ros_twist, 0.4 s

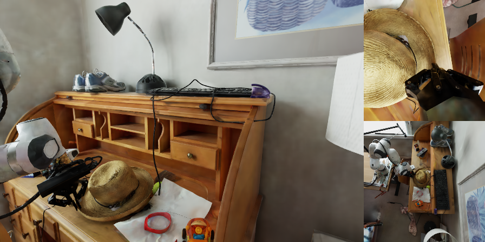R 458 0 27, 25 -4 -97, -95 18 -26, 7. Camera 238 -663 464, 77 61 -20, 62 -79 0

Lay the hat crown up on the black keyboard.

twist: {linear: {x: 0.000, y: 0.001, z: 0.014}, angular: {x: -0.06, y: -0.28, z: 0.00}}
gripper: {position: 0.000}
